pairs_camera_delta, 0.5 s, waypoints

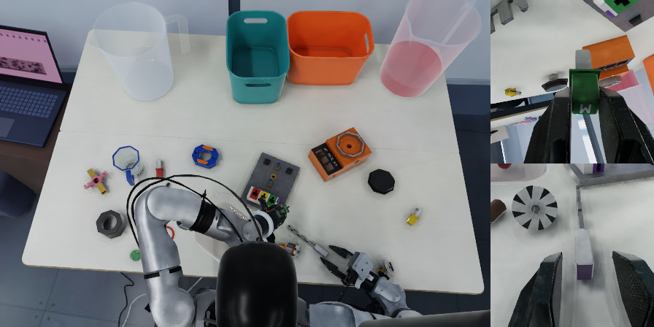R 213 233 960, -76 -45 46, 62 -71 33, 35. L 89 117 912, 56 -19 81, -43 -90 8, 17. Camera 990, 1 -41 -91

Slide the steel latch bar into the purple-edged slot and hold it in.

R: position x=-16 y=-3 z=+14 rotation rx=-0.2 ry=-0.3 rz=-0.5 grip=+1 | L: grip=-16
